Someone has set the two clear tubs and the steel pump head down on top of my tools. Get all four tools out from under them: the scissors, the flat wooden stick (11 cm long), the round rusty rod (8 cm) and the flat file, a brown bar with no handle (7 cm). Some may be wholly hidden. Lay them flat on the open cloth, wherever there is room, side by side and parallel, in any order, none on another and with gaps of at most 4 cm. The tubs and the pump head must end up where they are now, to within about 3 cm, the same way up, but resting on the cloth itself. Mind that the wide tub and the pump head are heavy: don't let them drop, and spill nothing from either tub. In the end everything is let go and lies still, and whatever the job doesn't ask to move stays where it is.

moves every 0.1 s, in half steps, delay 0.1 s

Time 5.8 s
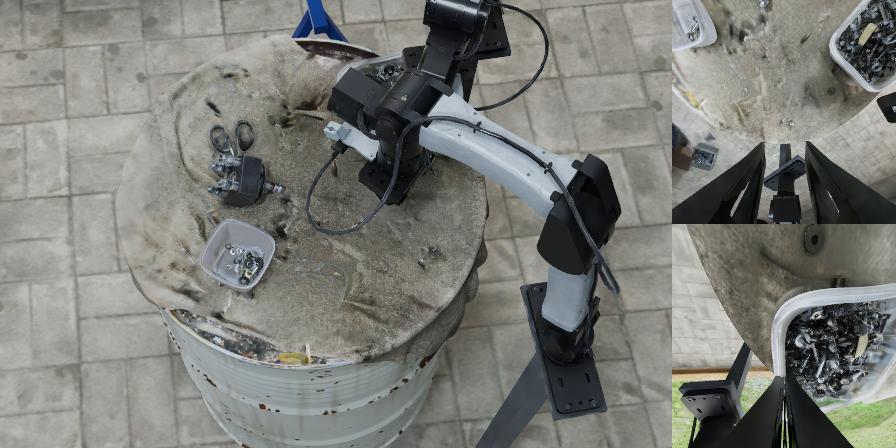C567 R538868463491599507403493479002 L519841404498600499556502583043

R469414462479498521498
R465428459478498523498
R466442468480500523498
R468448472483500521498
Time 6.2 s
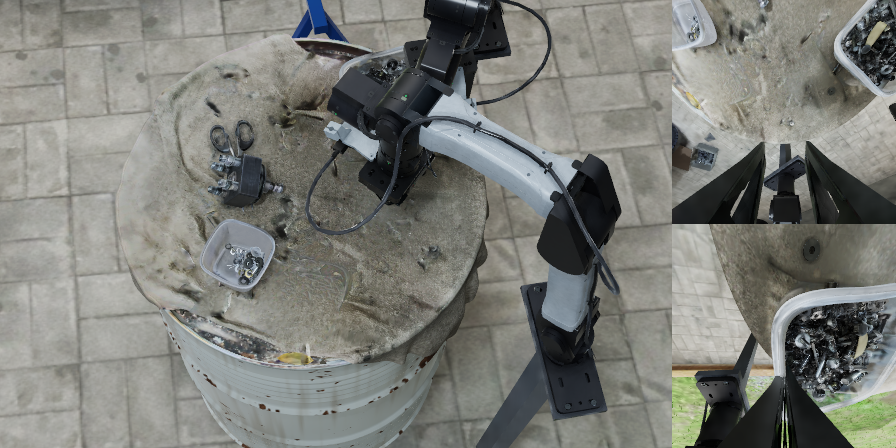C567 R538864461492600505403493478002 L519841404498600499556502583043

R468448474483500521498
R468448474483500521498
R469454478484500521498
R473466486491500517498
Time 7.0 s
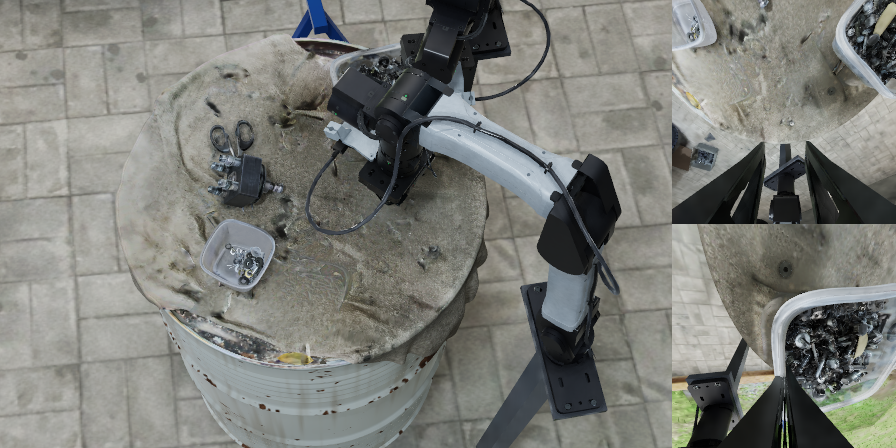C567 R534858458483599498404483479002 L519841404498600499556502583043

hold
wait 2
R482498501
R466498502
R438496504
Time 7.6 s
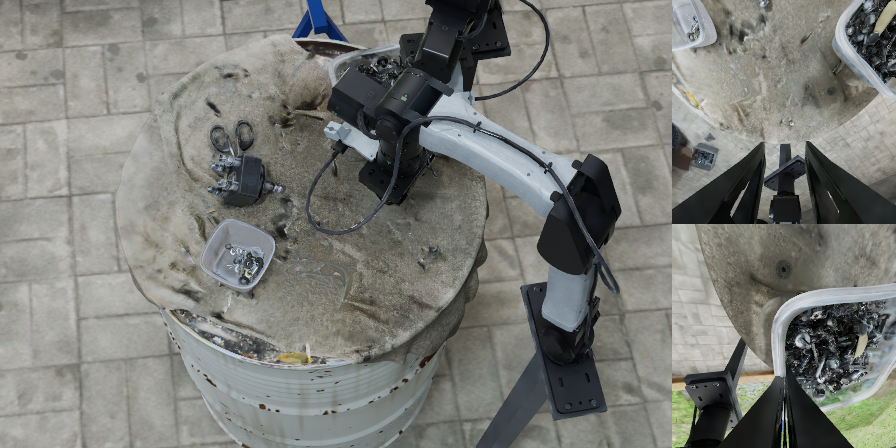C567 R532857458482598498404482479002 L519841404498600499556502583043

R419498506
R407500506
R404500503500494496498
R402500501498492496498
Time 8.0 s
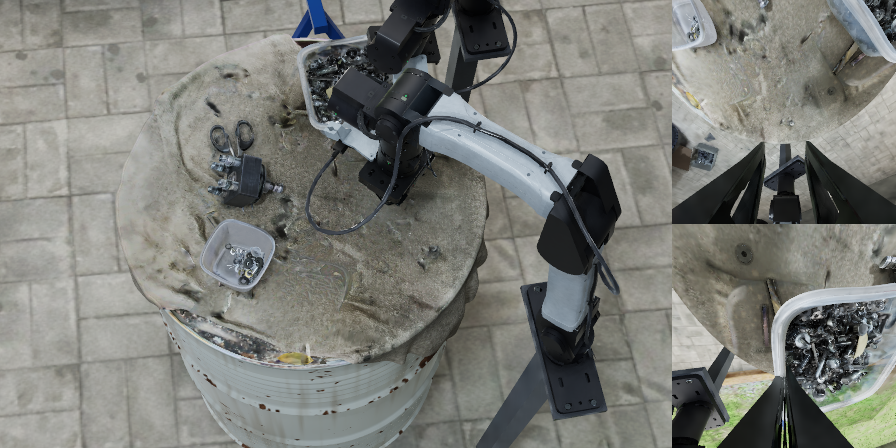C567 R517855460481598499403481483002 L519841404498600499556502583043

R402500499498490494498
R404500497496490494498
R406500495496490494498
R406500495494490494498
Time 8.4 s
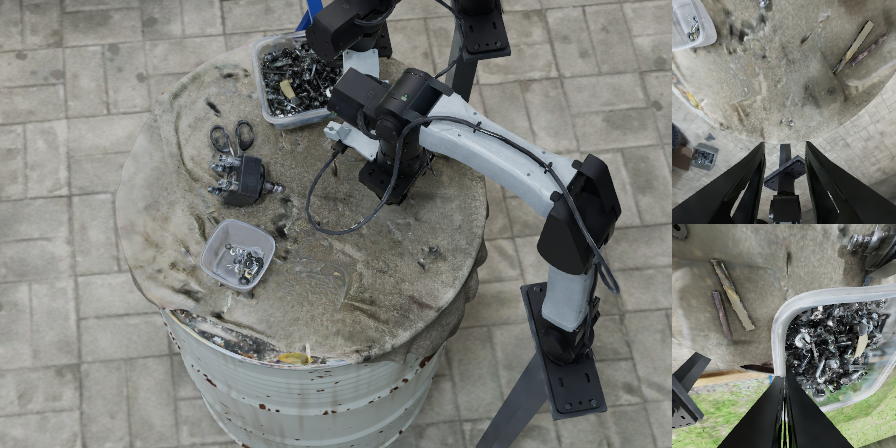C567 R499854462480598501403481482002 L519841404498600499556502583043

R404500493492490493498
R406500495493492491498 L501512518500504498500
R408500496493492491498 L501524538500508498500
R412500494491492491498 L503542568498516498500
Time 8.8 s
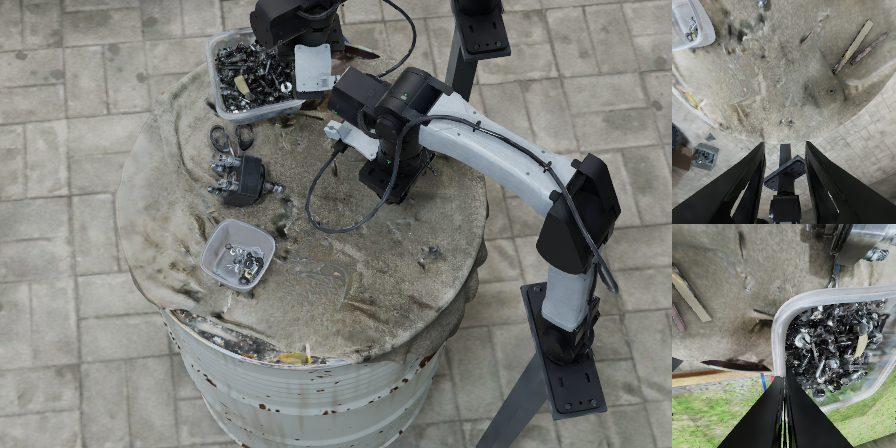C567 R481852464480598502404481481002 L520843406499600498558502581043

R414500492490494493498 L500554590500518500500
R433500489488494493498 L501560602500520500500
R449502486488494493498 L501562606500520498500
R475504484488494493498 L498562608500520500500
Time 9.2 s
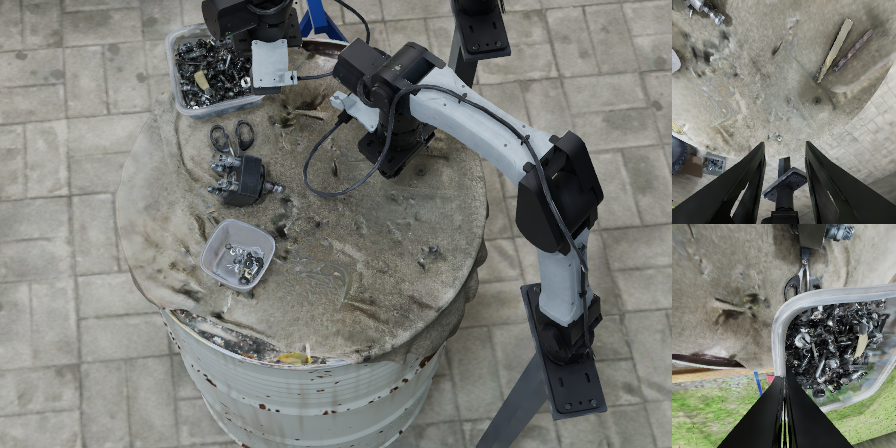C567 R468851465481598503404482480002 L521853423500600497569502573043

R491506483486496493498 L498562608500522500500
R501508482486498493498 L501560604500522500500
R503506482486498493498 L499558600500520500500
R503506484486500493498 L498546580500516500500
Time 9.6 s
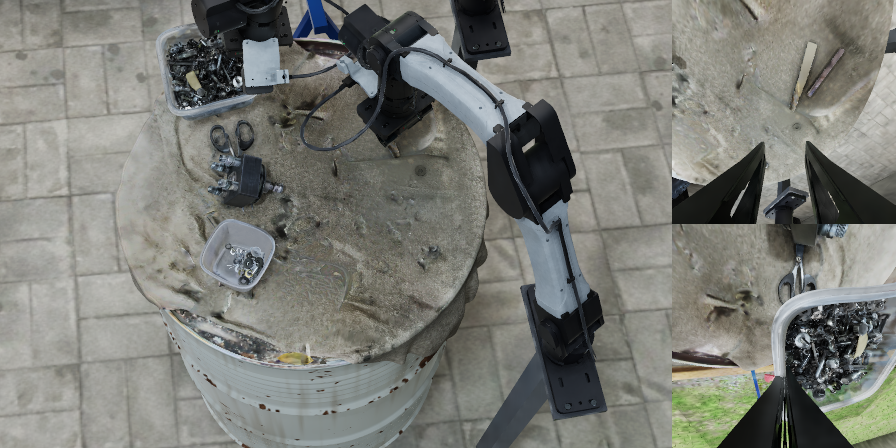C567 R466851465481598503404482478002 L521864441501600496577502563043

R503506484486500493498 L498536562500514500500
R503506484488500493498 L496518534502510500500
R501504486490500495498 L497506514502506500500
R501502490494500498498 L498500504
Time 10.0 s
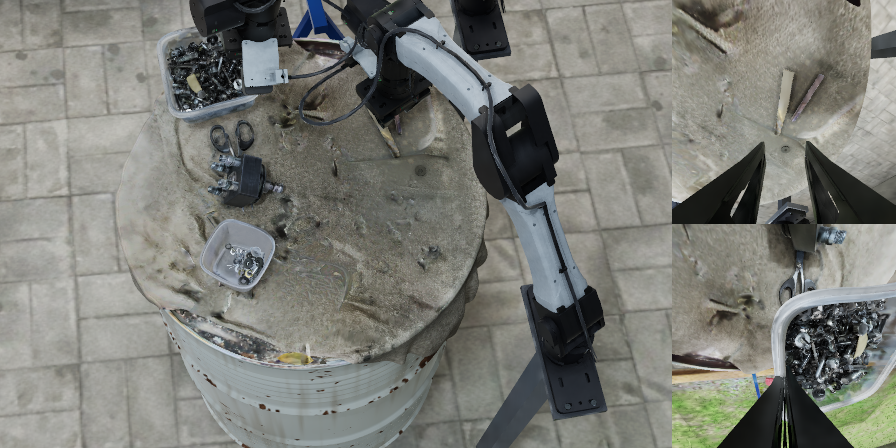C567 R467852464483599499404483479002 L521869449501600496580502559043

R500500494
hold
hold
hold
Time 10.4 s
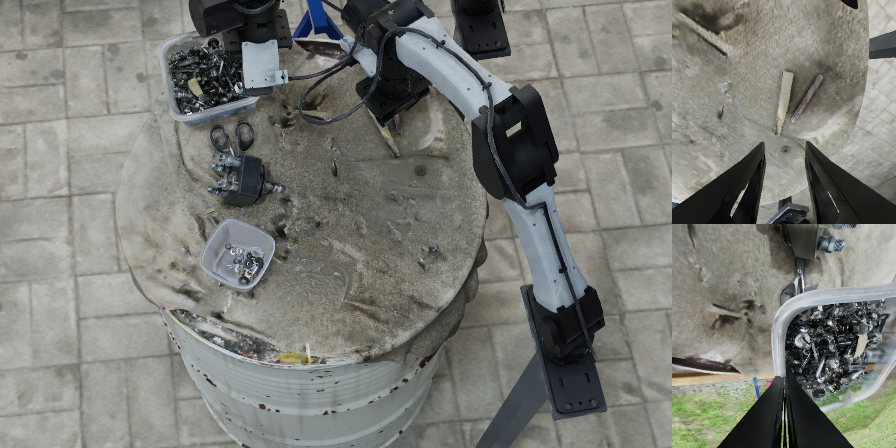C567 R467852463484599497404484479002 L521868449500600496581502559043

hold
L503512510500514500494
L509522521500528500494
L517538539500550500493
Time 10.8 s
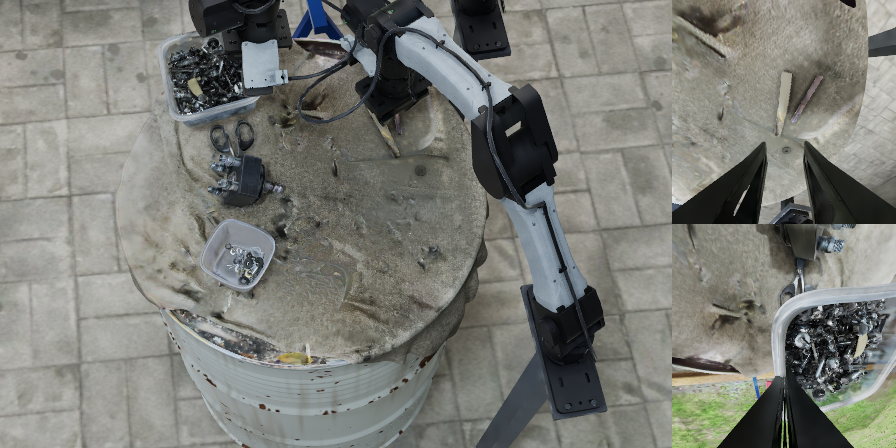C567 R467852463484599497404484479002 L521870450501600496584502555038

L524548554500568500495
L523552548500566500500
L517550537502558500500
L507542521502536500500
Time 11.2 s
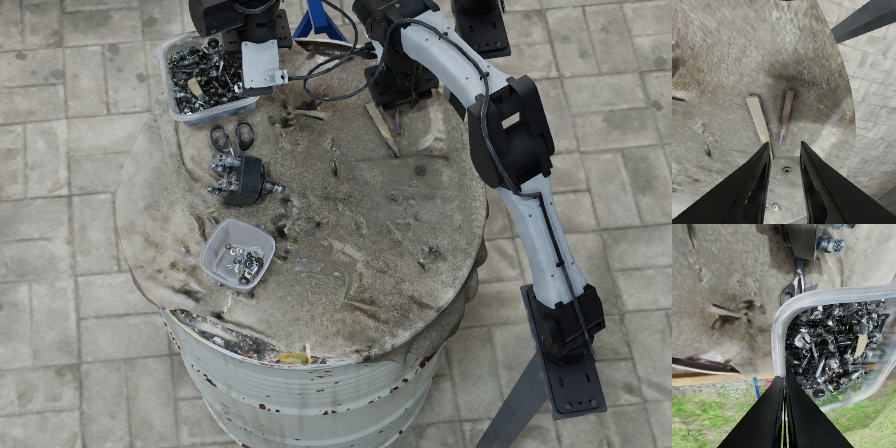C567 R467852463484599497404484479002 L526878459500600496597501526033

L504538506500520500500
L506542496498510498500
L509548491496506498500
L511540489494502496500
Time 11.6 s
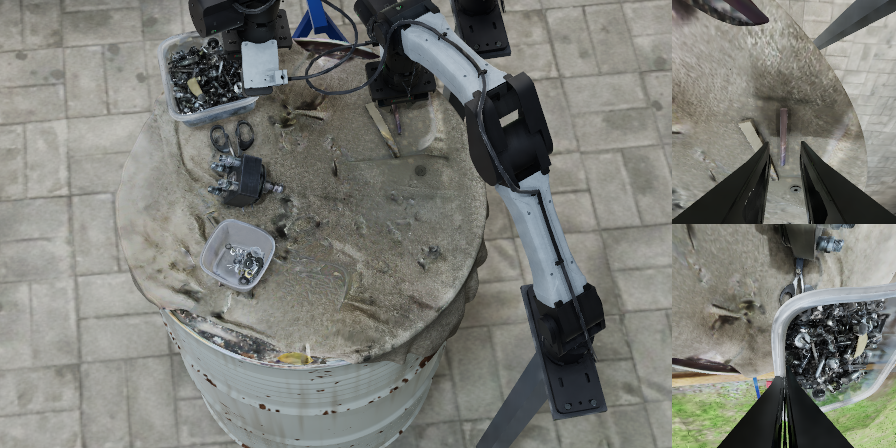C567 R467852463484599497404484479002 L525882461498600499598502518033

L511528487494502496500
L509518489
L509514491
L509514491
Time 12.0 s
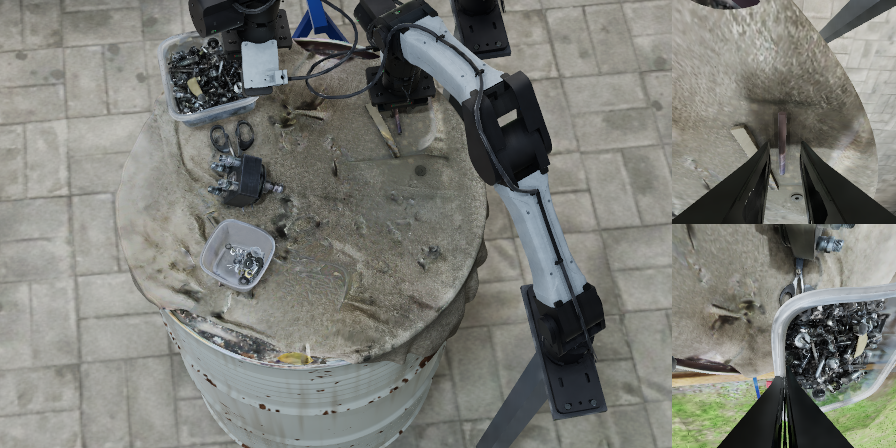C567 R467852463484599497404484479002 L525884461498600498599502517033

L509514491
L506510494
L506506496
L506506494
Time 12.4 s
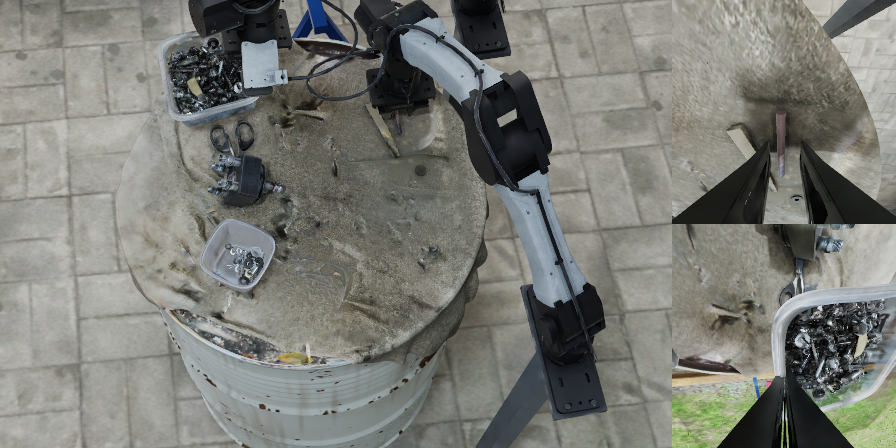C567 R467852463484599497404484479002 L526885460499600497599502517033

L506506494
L506506494
L506506494
L506506494
L506506494
L506506496
L506506494
L506506496
L506506496498498498467
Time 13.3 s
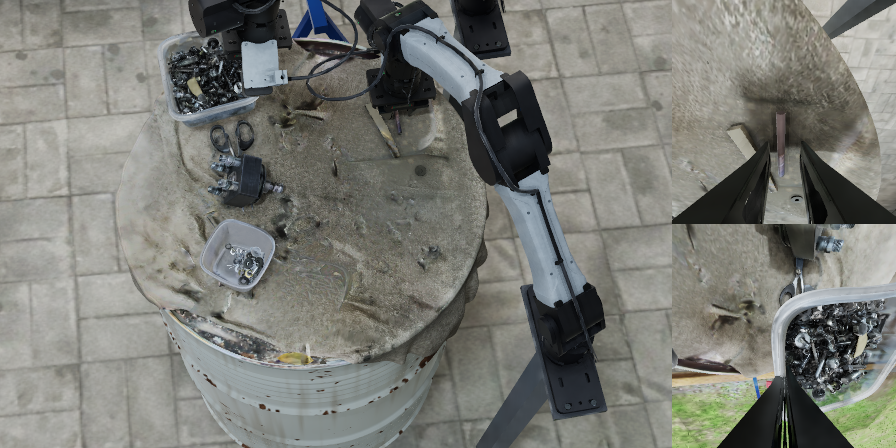C567 R467852463484599497404484479002 L526885460499600498599502517033

L506506496498498498467
L500506494496498500490
L500506494496498502494
L500506494496498502494
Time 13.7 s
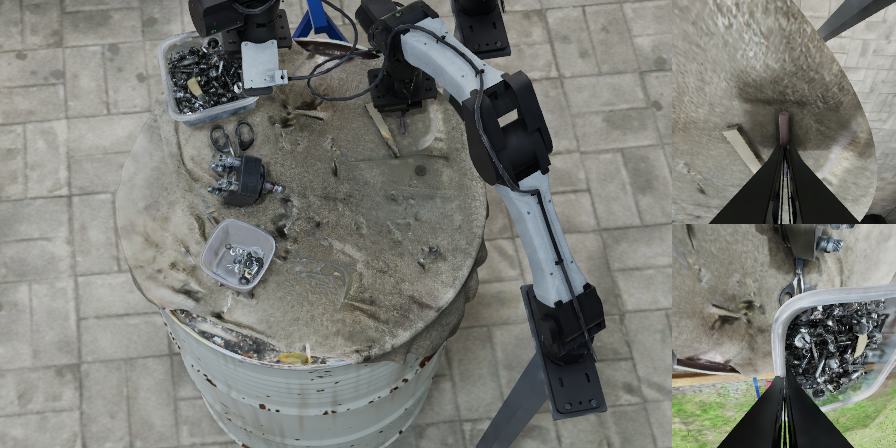C567 R467852463484599497404484479002 L527885460500600498599500517007

L500506494496498502494
L494458504502498504494
L487408515509498509494
L483410521511498509494
L478426531515498513494
L485448519511498509494
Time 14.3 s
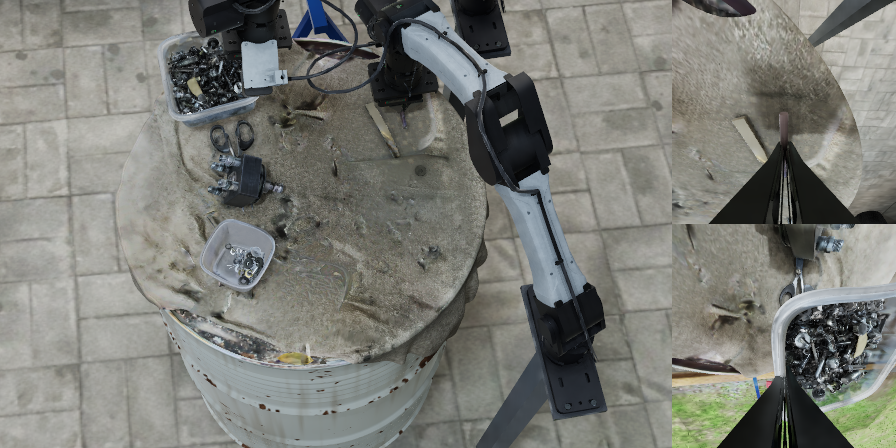C567 R467852463484599497404484479002 L526880461500600498599501517007

L489456513509498509494
L483444485509490509494
L479430452508482507494
L476436412506474506494
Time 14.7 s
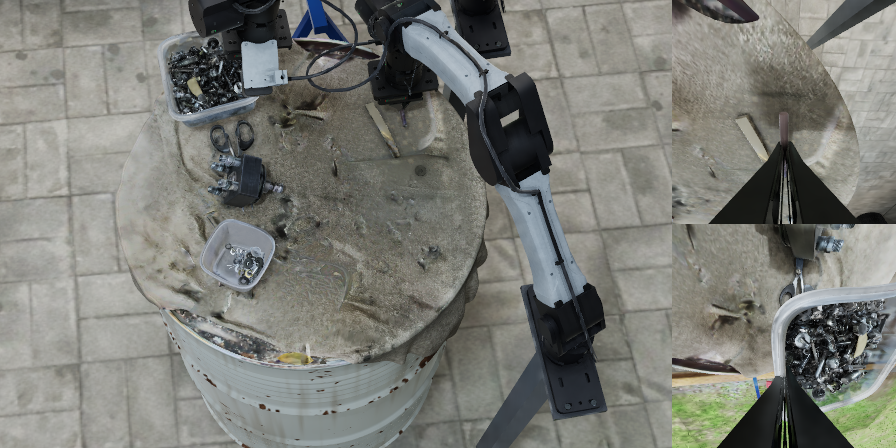C567 R467852463484599497404484479002 L527878458500600497598500517007

L464450389506464506494
L461470375504460504494
L465484371502460504494
L471488372500460502494
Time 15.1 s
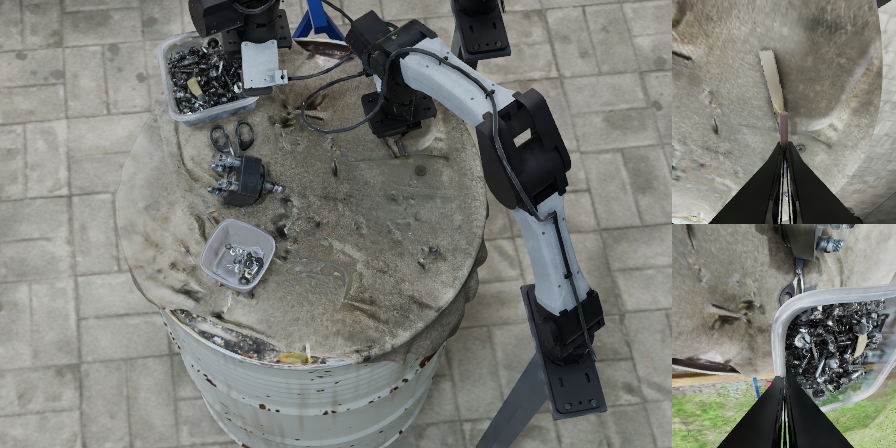C567 R467852463484599497404484479002 L523875439501600498594500534007

L471484374500460504494
L469484376502460504494
L469486376502462504494
L474500386502466504494
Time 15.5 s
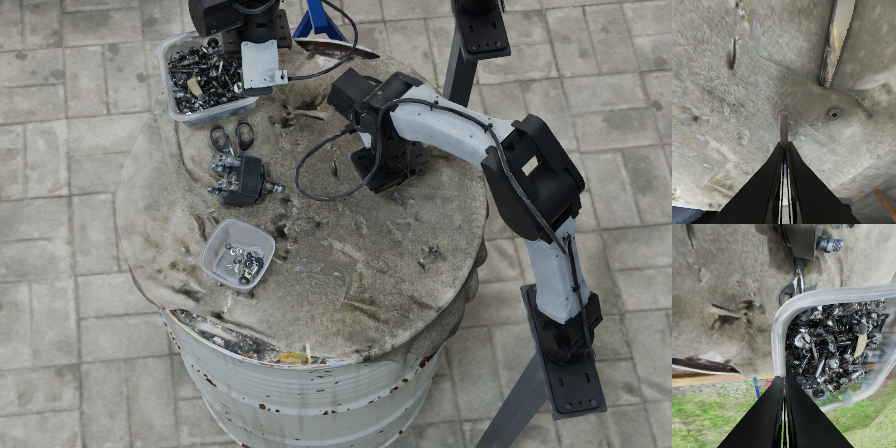C567 R467852463484599497404484479002 L519875417503600496585500553007

L477512400502470506494
L485524435500480504494
L488530465500490504494
L491528485500496506494
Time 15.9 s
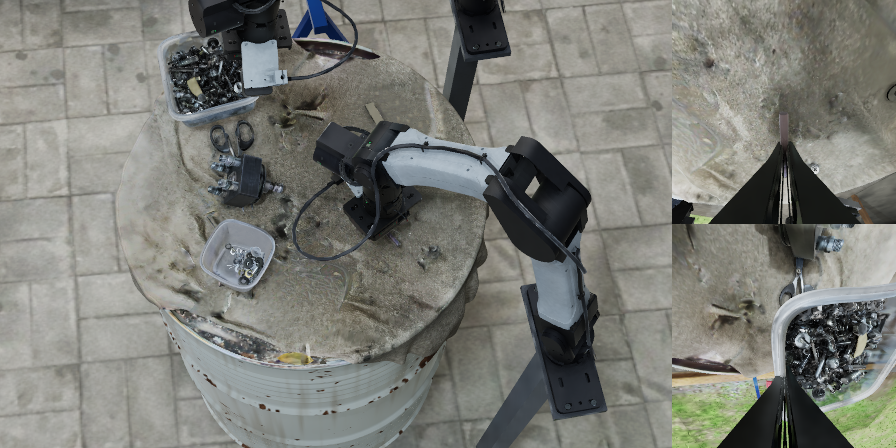C567 R467852463484599497404484479002 L517880405503600497578500563007

L495530488
L495522488
L495512488
L495508488
